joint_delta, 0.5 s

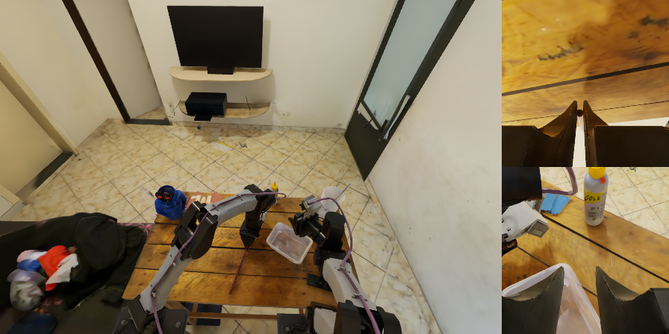R joints -9 65 22 23 -38 -12, 329 -215 142, 84 48 -26, 50 -87 0, 32. L joints -44 140 117 -78 7 -24, 258 -38 30, -22 4 -97, -32 -95 3, 6. Camera -88 -64 832, 70 2 -71, 3 -100 0

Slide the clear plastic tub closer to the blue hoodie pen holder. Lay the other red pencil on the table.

R499500499499497500501 L490514477505497489494
